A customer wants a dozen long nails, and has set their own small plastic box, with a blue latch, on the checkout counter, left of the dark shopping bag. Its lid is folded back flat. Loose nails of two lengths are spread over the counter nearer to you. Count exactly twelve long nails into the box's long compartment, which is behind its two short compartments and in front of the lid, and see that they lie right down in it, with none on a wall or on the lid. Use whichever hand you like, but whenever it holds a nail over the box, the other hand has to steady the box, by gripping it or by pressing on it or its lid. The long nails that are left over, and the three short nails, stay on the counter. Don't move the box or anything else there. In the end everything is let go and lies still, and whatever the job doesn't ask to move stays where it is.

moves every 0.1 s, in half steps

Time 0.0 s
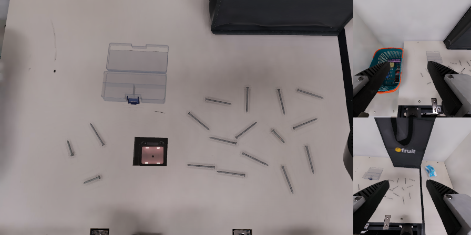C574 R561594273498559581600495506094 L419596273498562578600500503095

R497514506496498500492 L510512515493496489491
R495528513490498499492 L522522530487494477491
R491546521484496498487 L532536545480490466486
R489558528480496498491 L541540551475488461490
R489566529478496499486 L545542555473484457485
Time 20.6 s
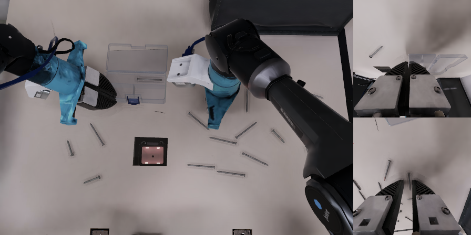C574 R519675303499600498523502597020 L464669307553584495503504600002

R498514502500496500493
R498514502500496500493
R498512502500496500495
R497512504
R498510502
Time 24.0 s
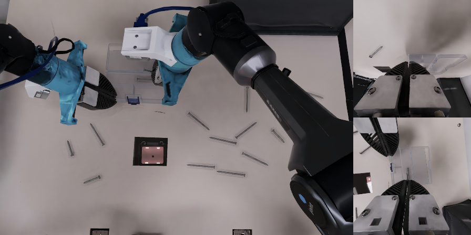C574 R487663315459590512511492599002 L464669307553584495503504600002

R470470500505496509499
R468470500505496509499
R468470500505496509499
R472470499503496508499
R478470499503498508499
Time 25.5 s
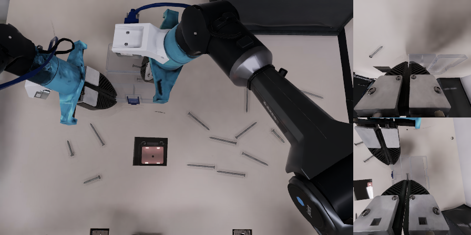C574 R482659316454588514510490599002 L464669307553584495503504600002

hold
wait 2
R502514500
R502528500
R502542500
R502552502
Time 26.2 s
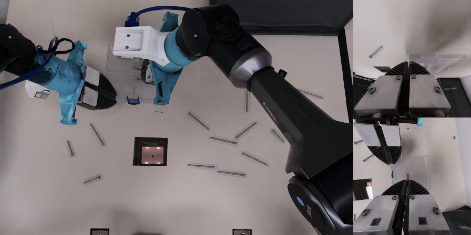C574 R482661315453587514509489599002 L464669307553584495503504600002

R502552502
R502550502
R502538502
R504530502
R504522500498500498514
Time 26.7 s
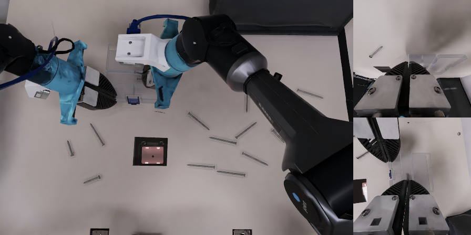C574 R481666316453587514509489599003 L464669307553584495503504600002

R504520500498500498508
R504520500
R504518500
R502516500
R502510500
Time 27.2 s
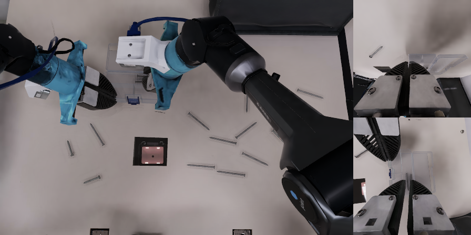C574 R482668315454588513509490599010 L464669307553584495503504600002

R502506500
R504490498498504498500
R505474495496506497500
R526476479487516490500
R544478464482526482500
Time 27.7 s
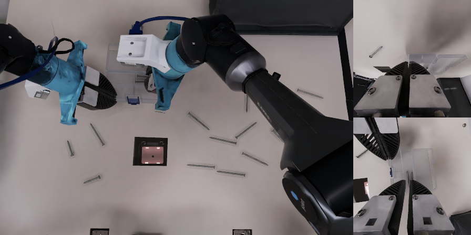C574 R484667314457590511514494599010 L464669307553584495503504600002

R557484455479532476500
R562490450479536474500
R566500446477538473500
R568502443479540472500
R568502445480540472511
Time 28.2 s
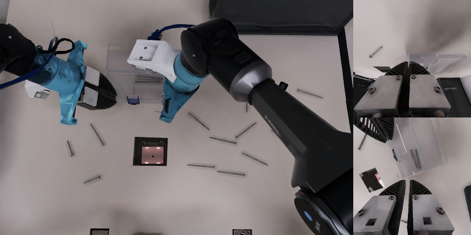C574 R495667304475597506538504592011 L464669307553584495503504600002

R564498448483538474511
R548494464489528479508
R541494469492524481500
R537496473494520483500
R535496474494520485500
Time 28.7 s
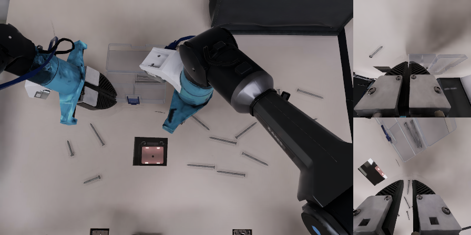C574 R502668298488599502555505583021 L464669307553584495503504600002

R530494480496516486500
R526496483497514488500
R522496485499510490500
R521498487499510490500
R519498490499510490500
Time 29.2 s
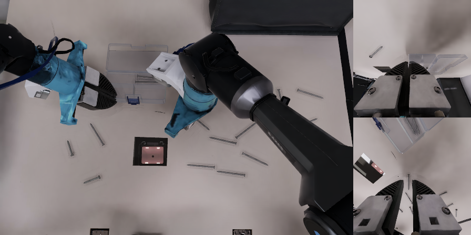C574 R505669295494600500562504578021 L464669307553584495503504600002

R515502492499510490500
R513506492499510490500
R511506495499508490500
R511504495497504492500
R509502495497502494500
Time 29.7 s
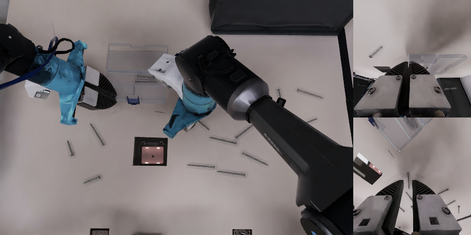C574 R506670294497600500566502575021 L464669307553584495503504600002

R510498497
R508496499
R508498497
R508498499
R504496502
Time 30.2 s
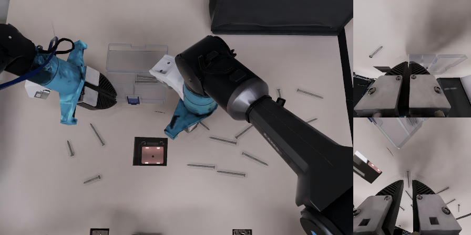C574 R507670294498600499566502575021 L464669307553584495503504600002

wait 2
R498498502
R498498502
R498498502
R498498502
hold
R496514500
R494528499502502500500
R494536497
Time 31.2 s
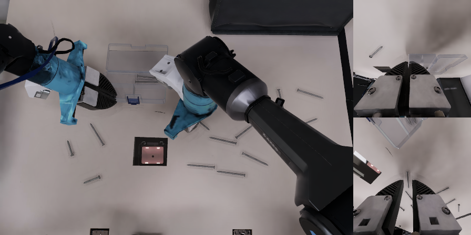C574 R507671294499600499567501575021 L464669307553584495503504600002

R497540494
R499534494
R502526496
R502516496500500500492
R502512496500500500492
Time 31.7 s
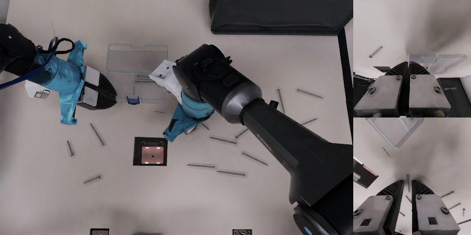C574 R507675294499600500567501574016 L464669307553584495503504600002

R502510496498500500495
R502510496
R502508496
R502508496
R502508496500500498486
R502508496500500498486
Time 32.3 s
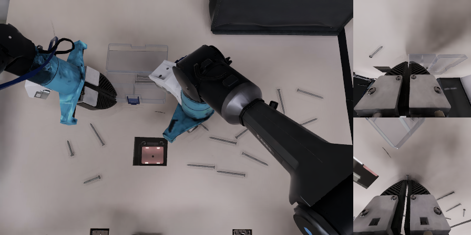C574 R506675294499600500567501574003 L464669307553584495503504600002

R502508496
R504506498
R504506498
R504506498
R502492498
R502478498498500500498
R502456498501490506499
R500434500506480513499
R492416515509470521499
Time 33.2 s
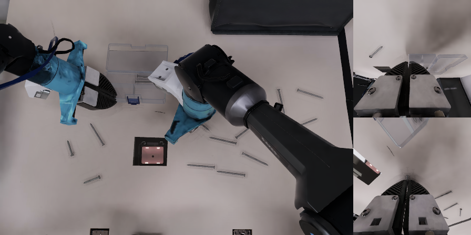C574 R506672293496600501562502579002 L464669307553584495503504600002

R484408532511466527499
R475422555514464529499
R467434573518464528499
R460444581520464528499
R456454584520464528499
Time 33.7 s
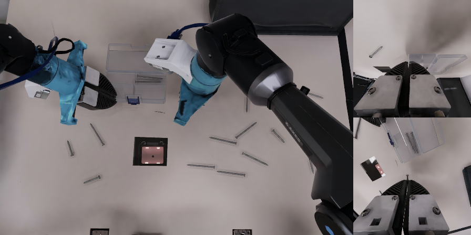C574 R502662303479598505541504591002 L464669307553584495503504600002

R443460575521464528499
R434462567523464525499
R445466547519474520499
R446470533518478518499
R446472521516482516498
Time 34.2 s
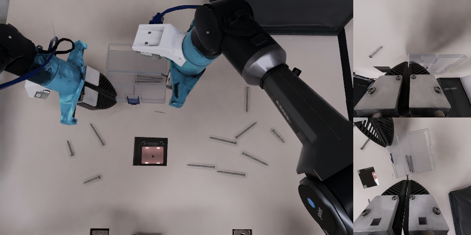C574 R494662312466594508523500597002 L464669307553584495503504600002

R446472519516482516498
R453470514514486514499
R457470511514486514499
R461470511514488512499
R463472511511488511499
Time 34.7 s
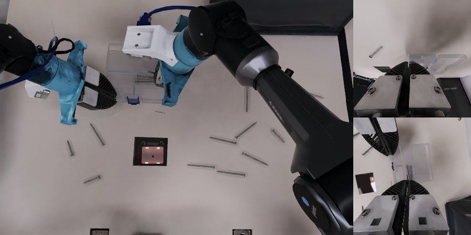C574 R488662314460591511516495599002 L464669307553584495503504600002

R467474508511490511499
R472476505509492509499
R473472507509492509499
R472474505509492509498
R472476505509492509499
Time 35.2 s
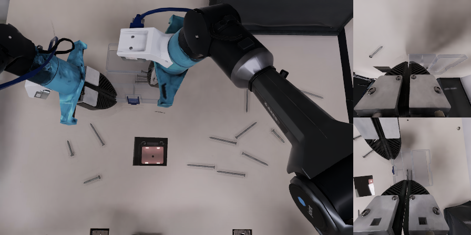C574 R484662314457589512512492599002 L464669307553584495503504600002

R476476505507494507499
R482476504505496505499
R488478501505496505498
R488476503505498505499
R488474503505498505498
